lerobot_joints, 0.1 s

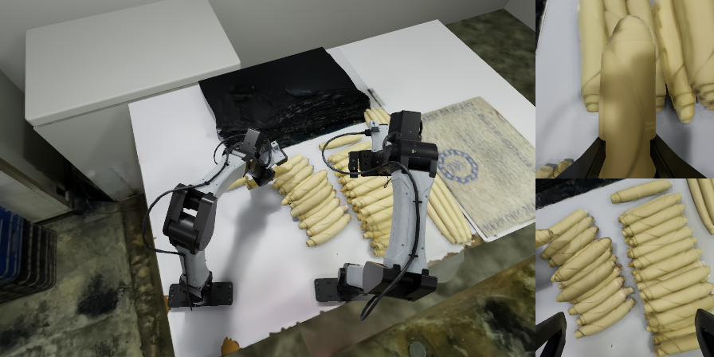R joints -12 77 98 -83 -7 -12, 280 -267 311, 47 2 -88, 4 -100 0, 98. L joints -25 106 79 -37 17 31, 376 1 105, 24 -44 -87, -86 -50 2, 29. Camera -129 26 985, 49 -2 -87, -4 -100 0
{"right_j1.pos": -11.8, "right_j2.pos": 77.2, "right_j3.pos": 97.8, "right_j4.pos": -83.1, "right_j5.pos": -6.7, "right_j6.pos": -12.0, "right_grip.pos": 100, "left_j1.pos": -24.9, "left_j2.pos": 106.3, "left_j3.pos": 78.6, "left_j4.pos": -37.4, "left_j5.pos": 17.2, "left_j6.pos": 30.9, "left_grip.pos": 30}

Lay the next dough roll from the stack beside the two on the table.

{"right_j1.pos": -11.8, "right_j2.pos": 77.2, "right_j3.pos": 97.8, "right_j4.pos": -83.1, "right_j5.pos": -6.7, "right_j6.pos": -12.0, "right_grip.pos": 100, "left_j1.pos": -19.5, "left_j2.pos": 100.7, "left_j3.pos": 75.2, "left_j4.pos": -40.6, "left_j5.pos": 21.6, "left_j6.pos": 39.0, "left_grip.pos": 27}
